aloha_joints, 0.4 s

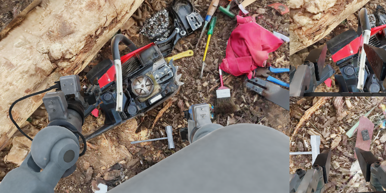R joints -85 53 -1 112 76 -20 62, 255 -240 79, 33 -12 -94, -36 -93 0, 39. L joints 37 -51 30 -111 -73 26 -37, 484 -18 275, 63 -45 -63, -42 -88 21, 54. Camera 84 25 1191, 29 -16 -94, -50 -87 0
[0.649, -0.892, 0.526, -1.931, -1.269, 0.455, -0.640, 0.54, -1.476, 0.928, -0.010, 1.963, 1.331, -0.353, 1.074, 0.38]

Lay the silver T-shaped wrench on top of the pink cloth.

[0.649, -0.892, 0.526, -1.931, -1.269, 0.455, -0.640, 0.54, -1.414, 1.085, -0.130, 1.845, 1.227, -0.308, 1.112, 0.43]
